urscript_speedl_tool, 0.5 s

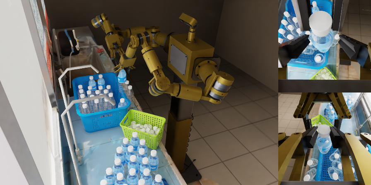R -118 667 1290, 33 65 -69, -90 1 -43, 30. L -112 725 1285, -24 82 52, 91 0 42, 72. Camera 1110, 0 56 83, 100 0 0

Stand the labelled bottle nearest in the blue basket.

speedl(in_tool([-0.097, 0.029, -0.120, -0.08, -0.02, 0.09]), a=5) # right
rq_move(216) # right
speedl(in_tool([-0.075, 0.004, -0.074, 0.00, 0.00, -0.01]), a=5) # left
rq_move(43) # left
